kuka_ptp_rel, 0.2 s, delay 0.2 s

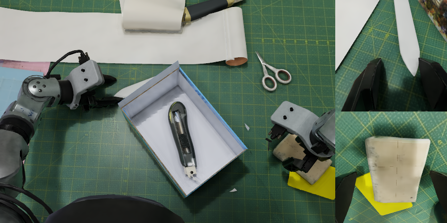R joints -101 -79 118 1 64 41 35, 230 -286 37, -3 0 -100, 75 -66 -2, 81. L joints -69 43 -91 60 -70 -20 -55, 358 102 9, 27 -77 -57, -94 -34 0, 42. Camera 110 -22 695, 28 1 -96, 3 -100 0

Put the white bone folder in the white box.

R: PTP_REL {A1 0.05, A2 0.02, A3 -0.07, A4 -0.09, A5 0.06, A6 0.05, A7 -0.13}
R: GRIP(81.5)
L: GRIP(42.9)
